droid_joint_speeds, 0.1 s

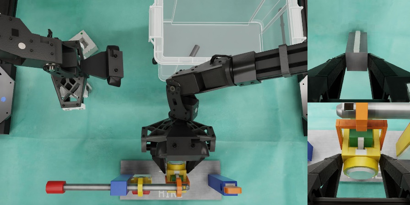R joints 1 28 10 -123 -68 60, -167 -45 90, -78 -1 -63, -1 100 0, 42. L joints 7 0 41 -1 50 3, 32 190 57, 0 3 -100, -100 -8 0, 23. Camera -132 2 687, 19 1 -98, 1 -100 -1

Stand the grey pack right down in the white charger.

[0.00, -0.01, -0.01, -0.01, -0.01, 0.01, 0.53, 0.14, -0.31, -0.27, 0.00, 0.61, 0.41, 0.81]
